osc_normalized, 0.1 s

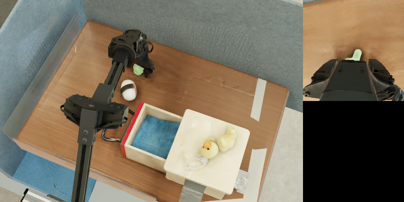R 454 106 18, 8 1 -100, -9 -100 -2, 50. Camera 7 -155 871, 40 20 -90, 45 -89 0

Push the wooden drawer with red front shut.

[-0.085, 0.013, 0.125, 0.001, 0.004, -0.025, -1.00]
